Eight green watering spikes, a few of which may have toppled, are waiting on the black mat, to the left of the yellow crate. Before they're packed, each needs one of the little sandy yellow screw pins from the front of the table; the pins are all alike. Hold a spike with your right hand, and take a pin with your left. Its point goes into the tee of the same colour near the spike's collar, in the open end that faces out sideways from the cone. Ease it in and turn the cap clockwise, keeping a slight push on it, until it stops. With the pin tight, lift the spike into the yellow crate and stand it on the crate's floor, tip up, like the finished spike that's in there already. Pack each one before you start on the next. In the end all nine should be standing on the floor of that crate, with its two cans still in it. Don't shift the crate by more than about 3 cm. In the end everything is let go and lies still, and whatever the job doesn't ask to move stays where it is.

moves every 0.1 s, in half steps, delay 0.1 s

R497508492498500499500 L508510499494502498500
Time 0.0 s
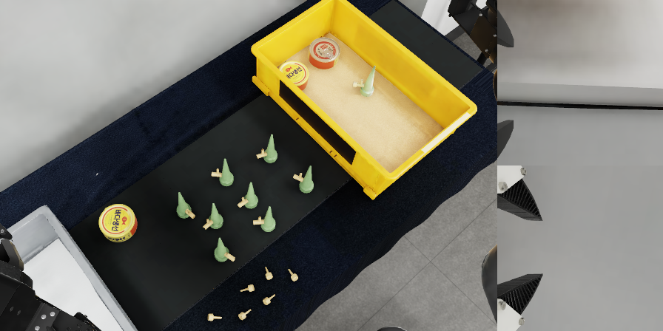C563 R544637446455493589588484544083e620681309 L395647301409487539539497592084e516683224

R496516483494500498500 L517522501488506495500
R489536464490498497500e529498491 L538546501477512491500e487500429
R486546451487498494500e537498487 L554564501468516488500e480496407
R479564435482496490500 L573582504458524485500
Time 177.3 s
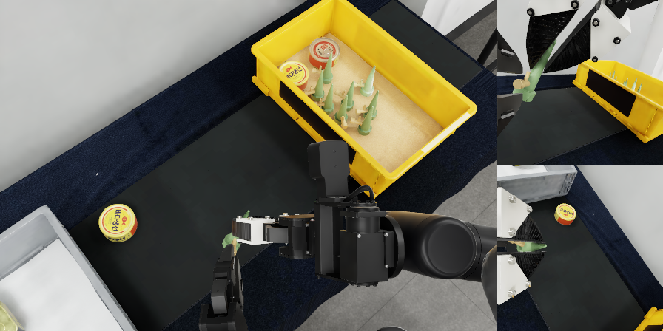C563 R493726337452579540588542521013e617683303 L491730324507536593524590463025e485665190

R522498521503504497490e514492530 L466488460495474469500
R543490545504506495490e526488538 L456484460496466462500
R560484562505504494490 L450484457494460458500
R579482583505508491490 L444484458495456454500
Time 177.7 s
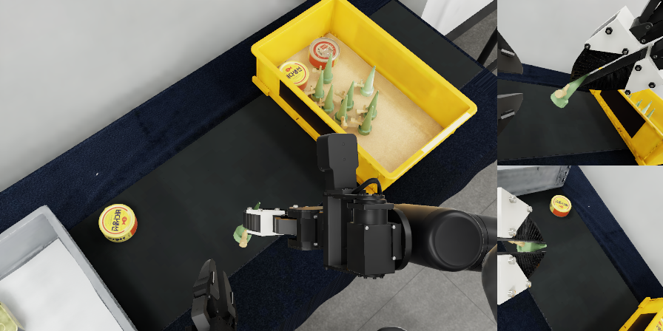C563 R500726343456579542590539520013e620682308 L483727317496539592552579468025e487662182

R590486592506510490490 L443482459497454451500
R594488596508510488490 L442482461502450452500
R597492596508510488490e557478522 L442480461503450453500
R596494595506510490490e557476517 L444482460507450451500
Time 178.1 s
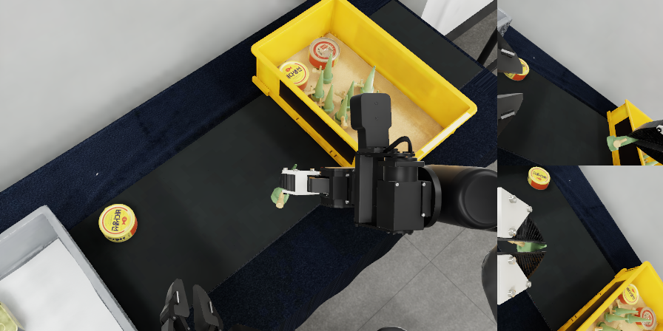C563 R517724360465581548594532516013e630677315 L472724309481545587584554491025e492661175

R597500593506510490490 L439480461510448454500
R597504596508510488490 L442484461511450457500
R597506593508510488490 L443482462511454459500
R598512594508510488490 L448484466510458467500
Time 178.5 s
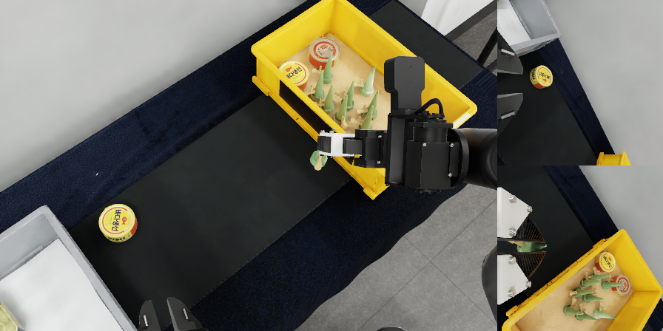C563 R536724379474581553596524511013e641672319 L461721302466548581594522526025e502663171

R598516594508510488490 L452486470511462472500e556522503
R601522594508510488490 L466490479508472478500
R601524594506510487490 L475492484506480487500
R602530593506510487490 L485494490502490494500
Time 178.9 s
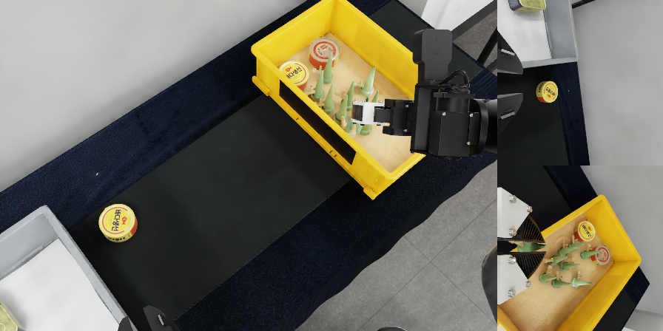C563 R554727397484579559599516506013e650665323 L453719297458550575588502548025e510666171

R598530594506510490490e523478507 L497500495
R601536591506510487490e516484503 L497500497
R602538593506512487490
R586552581506510490490
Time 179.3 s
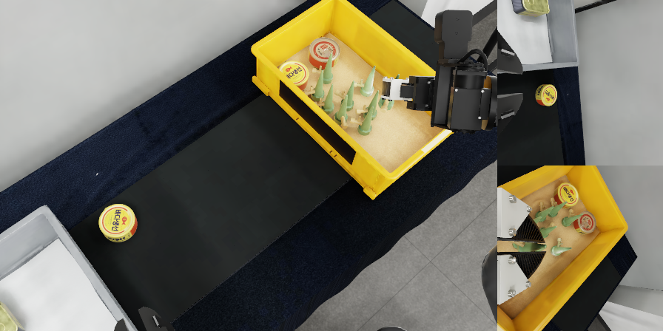C563 R575735417495577563600507499013e654661325 L453718296457551574586500550025e512666172

R572564569505508491490
R544584540502506494490
R523596522
R505592504
